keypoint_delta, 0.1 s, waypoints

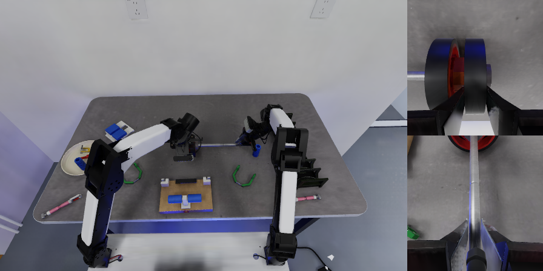R 161 749 584, -72 69 -3, 0 5 100, 13. L -91 715 555, -2 88 47, -100 0 -5, 24. Camera 815, 0 76 64, 100 0 0

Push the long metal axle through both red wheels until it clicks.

R475490499493494517494491491 L500500500524502500477502498
